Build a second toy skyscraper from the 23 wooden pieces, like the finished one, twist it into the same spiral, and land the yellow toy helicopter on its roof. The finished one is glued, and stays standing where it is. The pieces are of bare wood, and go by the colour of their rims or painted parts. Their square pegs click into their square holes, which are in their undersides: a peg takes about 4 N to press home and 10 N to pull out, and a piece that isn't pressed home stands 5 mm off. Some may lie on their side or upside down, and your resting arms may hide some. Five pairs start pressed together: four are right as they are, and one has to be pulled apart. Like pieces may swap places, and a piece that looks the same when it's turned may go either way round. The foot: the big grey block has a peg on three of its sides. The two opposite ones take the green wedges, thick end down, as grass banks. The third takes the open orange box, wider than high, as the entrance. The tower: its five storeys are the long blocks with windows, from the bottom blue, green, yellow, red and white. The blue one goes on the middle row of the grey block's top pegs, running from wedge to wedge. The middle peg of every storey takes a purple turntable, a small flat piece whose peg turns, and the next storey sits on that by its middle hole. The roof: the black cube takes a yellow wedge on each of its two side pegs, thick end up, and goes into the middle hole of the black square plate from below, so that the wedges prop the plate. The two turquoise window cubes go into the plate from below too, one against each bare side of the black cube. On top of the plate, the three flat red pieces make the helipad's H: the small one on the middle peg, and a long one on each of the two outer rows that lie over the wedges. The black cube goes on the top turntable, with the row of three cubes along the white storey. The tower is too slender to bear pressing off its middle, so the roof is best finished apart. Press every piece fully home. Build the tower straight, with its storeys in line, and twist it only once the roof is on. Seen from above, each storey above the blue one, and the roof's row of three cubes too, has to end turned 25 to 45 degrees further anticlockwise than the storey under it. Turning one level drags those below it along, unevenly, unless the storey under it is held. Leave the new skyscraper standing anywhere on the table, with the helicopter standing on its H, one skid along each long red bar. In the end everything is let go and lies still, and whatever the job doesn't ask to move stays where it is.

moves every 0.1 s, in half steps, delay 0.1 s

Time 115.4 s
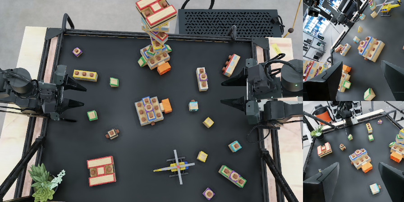C574 R547665306413548505521527594057 L442690308594533495471574439056

R446472509457528476500
R439478511455530474500
R435484512455534474500
R432490513455536474500
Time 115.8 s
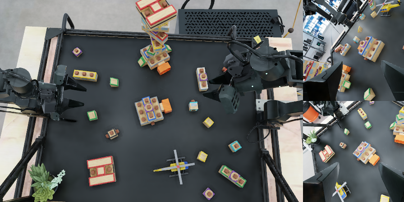C574 R535661307425566505546547576057 L442690308594533495471574439056

R429502512455538474500
R430512517460540473500
R432520513461538473500
R436524514465538474500
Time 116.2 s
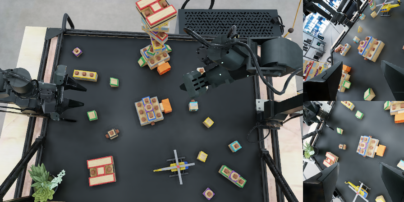C574 R521662310439580503572553545057 L442690308594533495471574439056

R442530516469538477500
R449534514473536478500
R455532513476532481500
R463532513482528483500
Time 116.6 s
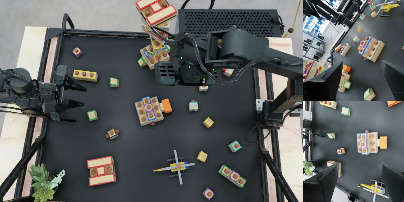C574 R510668313453589500588546513057 L442690308594533495471574439056

R473528509485524486500
R480520505490516491500
R489512503493510494500
R497506503
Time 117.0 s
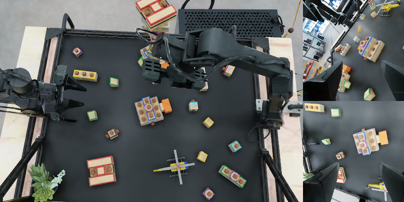C574 R505673314461592499592539496057 L442690308594533495471574439056

R499502502
hold
hold
hold
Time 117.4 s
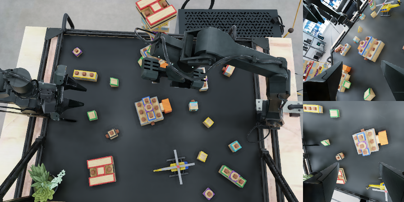C574 R505674315462593498592538495057 L442690308594533495471574439056

R496500499
R487508503496508501500
R473516509493516504500
R457526514488524505500
R446536517486530505500
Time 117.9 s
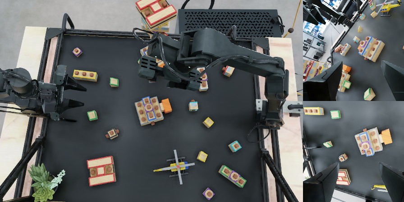C574 R501676316460592498591539487057 L442690308594533495471574439056

R439542521482536506500
R431550526479540509500
R426556528477544510500
R424564530473548509500
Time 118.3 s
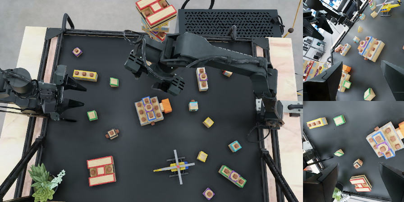C574 R489685320455589499582540459057 L442690308594533495471574439056

R425568532470550511500
R427570535470550511500
R431572536468550510500
R435572535468548512500
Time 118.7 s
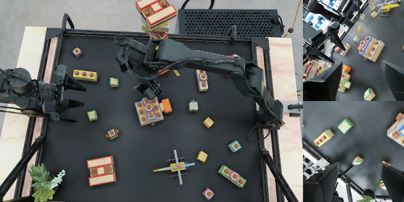C574 R474700326449586499559535427057 L442690308594533495471574439056

R441574536468548512500
R448574534468544510500
R455570532468542510500
R462564527470538511500
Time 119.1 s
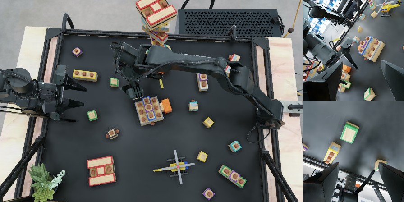C574 R463715333442582500528520406057 L442690308594533495471574439056

R469560525473534508500
R474550522478528507500
R481540518482522506500
R486530513486516505500
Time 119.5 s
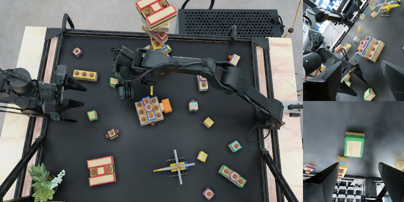C574 R457726338438578501505505400057 L442690308594533495471574439056

R492518508493510504500
R497508505
hold
hold
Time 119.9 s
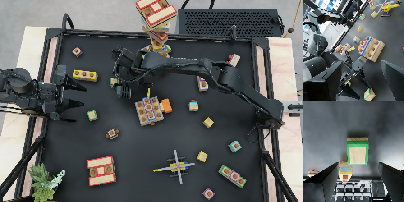C574 R455730339436577501498500400057 L442690308594533495471574439056

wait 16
R500504500
R497508505500498500500
R497510503
R499510502
R500510500
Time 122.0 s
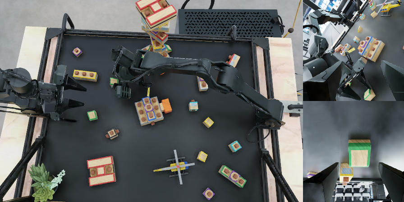C574 R455731340436577501499500400057 L442690308594533495471574439056

R499512498
R498510499
R500512500
R500510500
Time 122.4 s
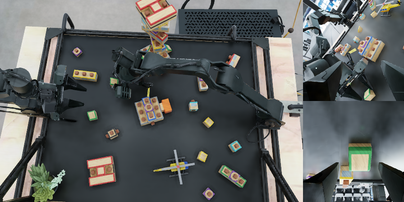C574 R455733340436577501499500400057 L442690308594533495471574439056

R500510500
R498510499
R498510499
R500510500
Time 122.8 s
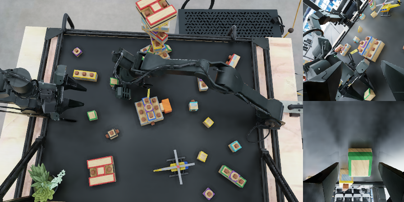C574 R455735340436577501499500400057 L442690308594533495471574439056

R500510500
R500508500
R501504498
hold
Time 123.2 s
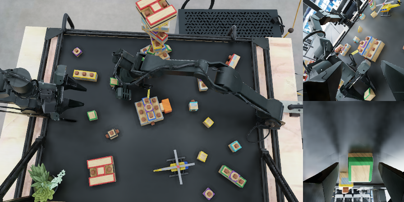C574 R455737340436577501499500400057 L442690308594533495471574439056

hold
hold
hold
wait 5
R499502498500500500460
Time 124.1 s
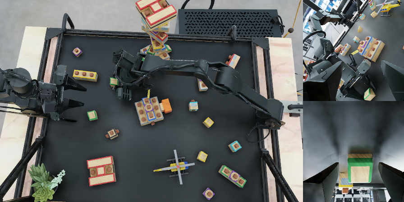C574 R455737340436577501499500400057 L442690308594533495471574439056

R500502500500500500460
R500498500500500500460
R500500500500500500470
R498500499500500500470
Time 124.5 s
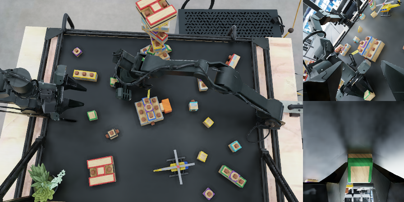C574 R455737340436577501499500400031 L442690308594533495471574439056

R500500500500500500470
hold
hold
hold
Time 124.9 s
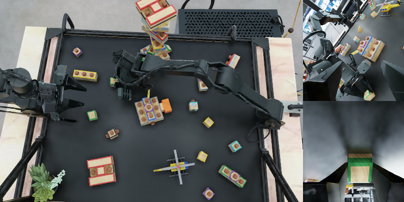C574 R455737340436577501499500400031 L442690308594533495471574439056

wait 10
R502496501
R504490501
R504492499
R500496500
hold
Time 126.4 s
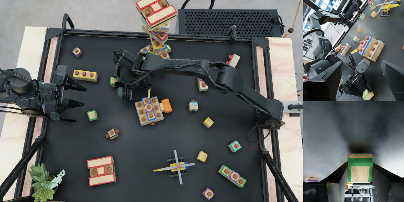C574 R456735340436577501499500400031 L442690308594533495471574439056

hold
hold
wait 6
R503496497
R506480491506496502490
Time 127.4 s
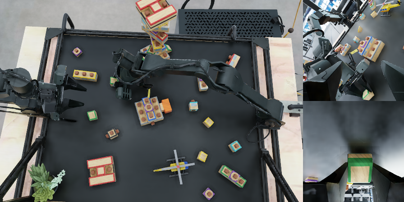C574 R456735340436577501499500400031 L442690308594533495471574439056

R511456482514494502490
R518432472520490501490
R528414462524488502490
R540402457528486503490
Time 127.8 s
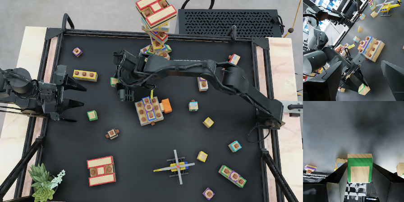C574 R458725336436576504505510401031 L442690308594533495471574439056

R552394450531486502490
R567390449537486501490
R580390446539484502490
R592396448539482502490
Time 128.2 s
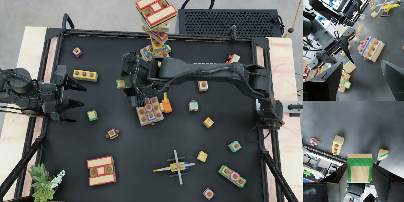C574 R469704326433573514516532407031 L442690308594533495471574439056

R602400450539482502490
R608412458539484500490
R613424463539486502490
R613438471537486501490
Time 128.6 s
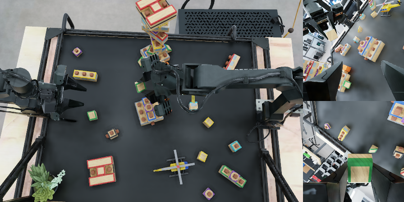C574 R489684316430567524527556422031 L442690308594533495471574439056

R609448477535486501490
R602460483533488500490
R594472489529492501490
R580480494525494500490
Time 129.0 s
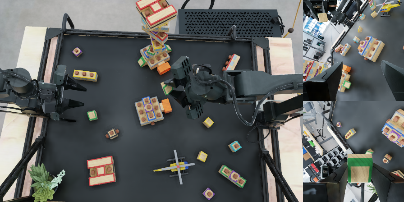C574 R510674312427560532533573440031 L442690308594533495471574439056

R565488498520494501490
R548492500515496500490
R527496499508498500490
R510498501
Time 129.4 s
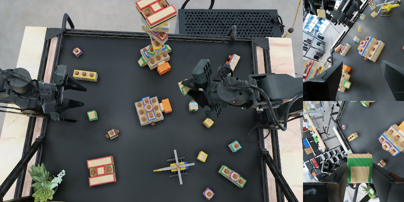C574 R522671311425556536535580451031 L442690308594533495471574439056

hold
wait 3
L502500499
L502498499501502502500
L505494497502504509500
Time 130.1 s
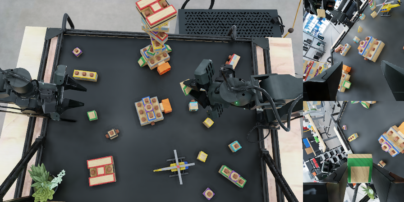C574 R523671311425555537535580452031 L442690308594533495470573439056

L509488496503506511500
L512484493504506516500
L516484494506508518500
L523480491505510520500
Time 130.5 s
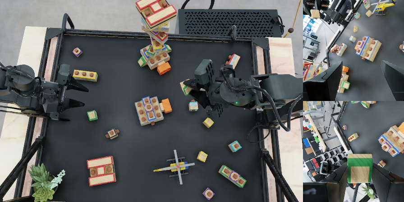C574 R523671311425555537535580452031 L444688308590542492462572442056

L529480493504512524500
L536480491504512526500
L543486493503512528500
L550492490503514528500
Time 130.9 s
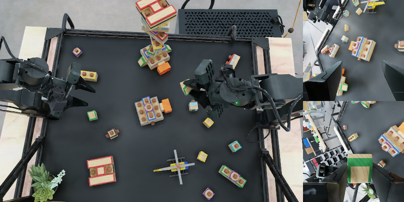C574 R523671311425555537535580452031 L450685306581557487445565447056

R501504498 L556494492501516529500
L561502495499516529500
L567508497497516528500
L569518497496516530500
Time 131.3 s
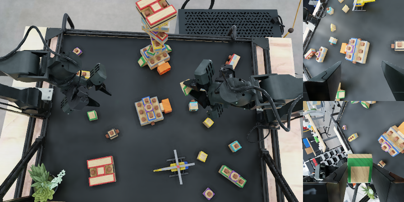C574 R523671311425555537535580452031 L461686305564574479427551454056

L571524498494516530500
L572532500493514527500
L570540502491514527500
L565548504491512527500
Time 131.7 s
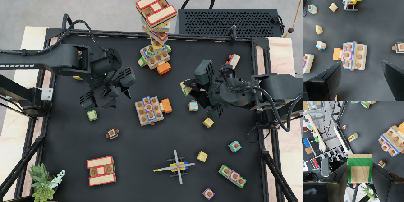C574 R523671311425555537535580452031 L475691304546584470414532460056

L561552505490512524500
L556556506490510522500
L550554505489510518500
L542554507490508516500
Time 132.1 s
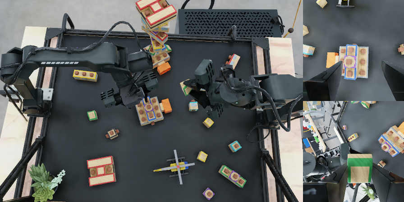C574 R523671311425555537535580452031 L487702306528588461407514465056

L534550505490508514500
L528546505491506512500
L522536502493504511500
L516526502494502507500
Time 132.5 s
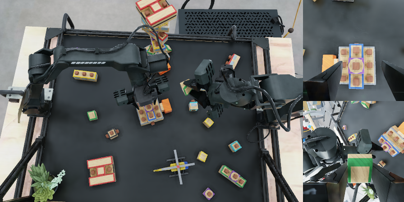C574 R523671311425555537535580452031 L493712307518587454405503469056

L510514501
L504506499
hold
hold
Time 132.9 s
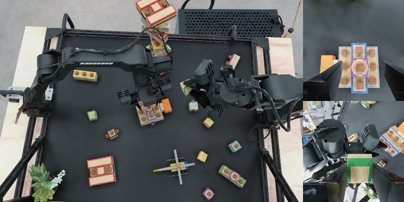C574 R523671311425555537535580452031 L494715307515586452405500469056

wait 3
L500508500500502500479
L501516502500502500479
L501520502500500500487
L500518500
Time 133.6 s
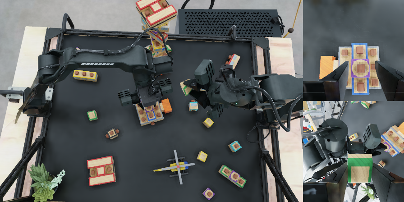C574 R523671311425555537535580452031 L495717307515586452405500470037

L502514501
L501514502
L499512502
L499508502
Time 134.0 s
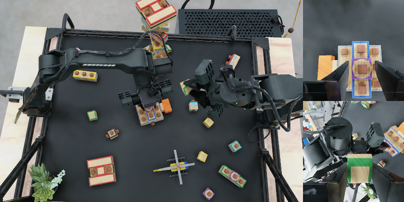C574 R523671311425555537535580452031 L495720307515586452405500470037

L501508502
L500508500
L500510500
L500510500
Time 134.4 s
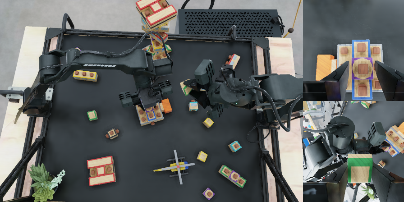C574 R523671311425555537535580452031 L495721307515586452405500470037

L500510500
L499510502
L500510500
L500510500
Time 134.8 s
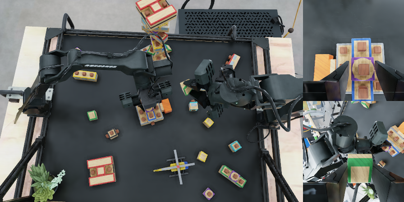C574 R523671311425555537535580452031 L495723307515586452405500470037

L500510500
L500508500
L500506500
hold
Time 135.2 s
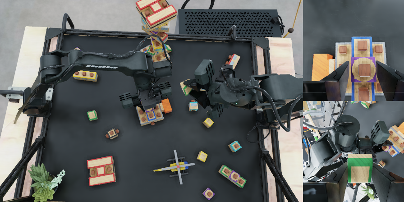C574 R523671311425555537535580452031 L495725307516586452405500470037

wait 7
L500500500
L500504500
L499510502
L500510500
L500512500
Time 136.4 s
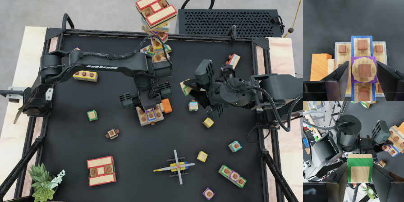C574 R523671311425555537535580452031 L495726307515586452405500470037

L500510500
L498512501
L500510500
L500510500
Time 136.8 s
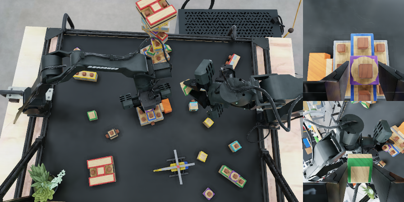C574 R523671311425555537535580452031 L495728307515586452405500470037

L500510500
L500510500
L500506500
hold
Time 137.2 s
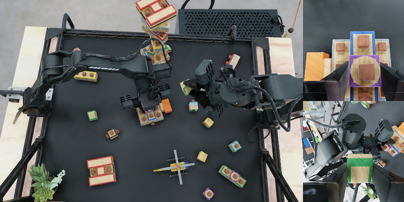C574 R523671311425555537535580452031 L495730307515586452405500470037

hold
hold
L500500500500502500463
L501500498500502500463
L502500501500500500469
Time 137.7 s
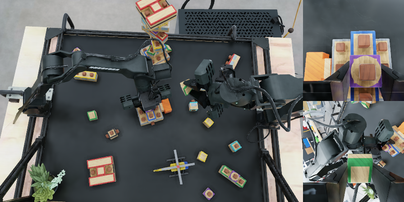C574 R523671311425555537535580452031 L495730307515586452405500470031

L499500502500500500469
L500500500502500501469
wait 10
R497514495504498493490
R489550487515494475490
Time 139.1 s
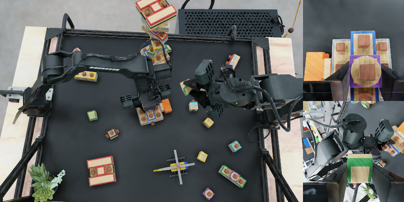C574 R523671311425555537536580452031 L495730307515586452404500470031

R482594473529486452490
R486626459544478433490
R496640453553472423490
R507634456559470422490
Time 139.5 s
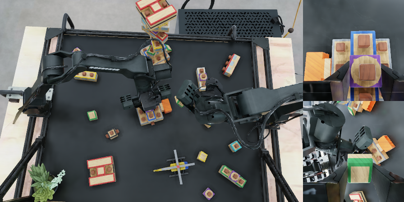C574 R521691305443570543567570476031 L495730307515586452404500470031

R516614463557468430490
R518586472548472444490
R512550485529482466490
R503518495512492487490
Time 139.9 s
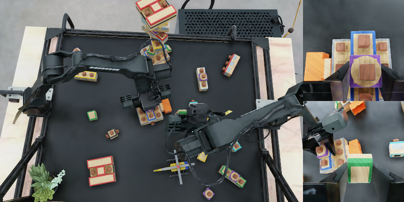C574 R524711299465572560593535513031 L495730307515586452404500470031

R501504498
hold
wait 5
R492502498501500498490
R475508493506498493490
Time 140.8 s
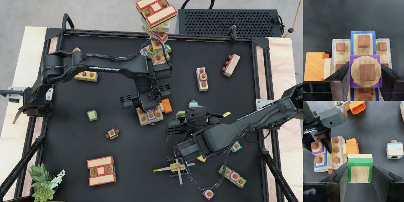C574 R524713298466572561594531515031 L495730307515586452404500470031

R454520486511496488490
R437532480517494484490
R427544477520492480490
R426556476520492478490
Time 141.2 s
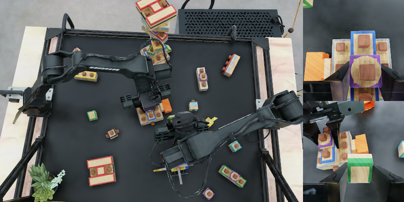C574 R514718295470569566595522520031 L495730307515586452404500470031

R431564478520492478490
R443566481517492482490
R460556486514494485490
R477536494509496490490
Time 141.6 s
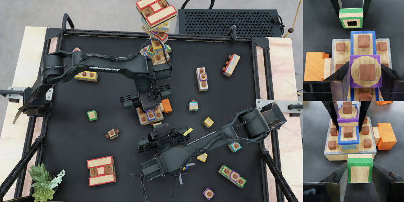C574 R502731291476564573596505528031 L495730307515586452404500470031

R488514499
R498504499
hold
hold
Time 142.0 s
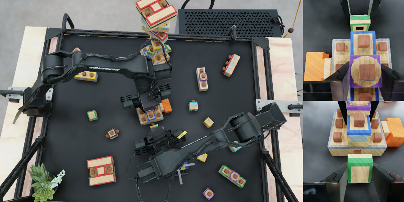C574 R500734290477563574596501529031 L495730307515586452404500470031

hold
R499506502
R498508501
R498510499
R498510499498500499490
R499508498
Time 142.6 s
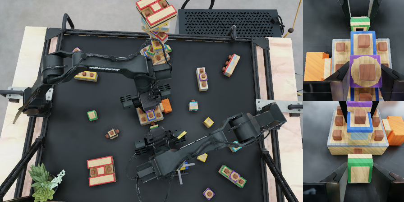C574 R500735290477563574596501529031 L495730307515586452404500470031

R498506501
R498508506
R499506504
R499504504
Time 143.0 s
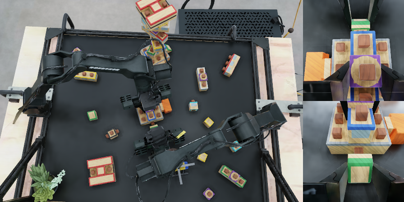C574 R500737291477564573596501529031 L495730307515586452404500470031

hold
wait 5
R499500502
R499500504
R498500506
